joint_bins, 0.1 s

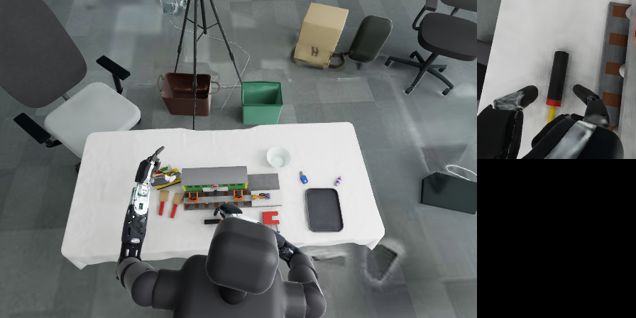R joints -42 -15 53 -90 37 45 40, 287 87 28, -13 45 -88, 96 28 0, 44, tips 17 9 127, 21 81 148, 6 39 86, -11 34 83, -29 33 81. L joints -23 24 10 -90 -16 -10 -7, 457 279 247, 73 -66 -19, 64 56 52, 97, tips -35 -22 121, -43 99 140, -11 34 85, 6 36 82, 22 39 80. Camera -10 -12 1197, 46 2 -89, 7 -100 2

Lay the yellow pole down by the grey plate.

128 128 128 128 128 128 128 107 128 128 128 128 128 128 128 128 128 128 128 128 128 128 128 128 128 128 128 128 128 128 255 128 128 128 128 128 128 128 128 128 128 128 128 128 128 128
